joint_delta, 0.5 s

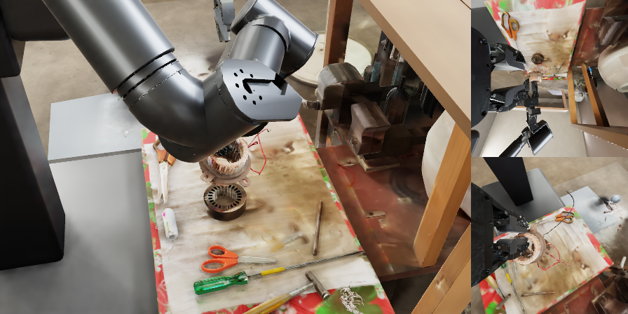R joints -41 -35 67 -111 -83 82 -23, 218 -52 202, -16 25 -96, 87 -43 -25, 13. L joints -12 62 -24 -95 114 70 -5, 296 174 323, 0 -84 -55, 0 -55 84, 41. Camera 102 -855 923, 15 72 -68, 98 -20 0

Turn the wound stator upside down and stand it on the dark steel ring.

R482616637592471511283487 L498502495499501497497501
